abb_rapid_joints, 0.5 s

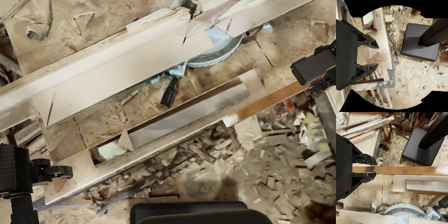R joints -96 -70 98 -109 -1 13 84, 447 -312 147, 0 0 -100, 90 44 0, 28. L joints -19 116 -43 -138 -31 -31 -44, 202 363 79, 1 0 -100, -24 97 0, 61. Camera 157 14 846, 28 6 -96, 1 -100 -6
T_ROB_R: MoveAbsJ [-96.4,-70.1,98.0,-108.9,-1.0,13.1,83.7], vmax, fine, tool0;
T_ROB_R: g_MoveTo 27.9;
T_ROB_L: MoveAbsJ [-18.7,116.4,-43.0,-138.0,-31.1,-31.0,-44.3], vmax, fine, tool0;
T_ROB_L: g_MoveTo 61.3;

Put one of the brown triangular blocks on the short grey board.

T_ROB_R: g_MoveTo 8.6;
T_ROB_L: MoveAbsJ [-16.5,113.0,-44.2,-136.5,-33.9,-29.5,-44.5], vmax, fine, tool0;
T_ROB_L: g_MoveTo 14.9;
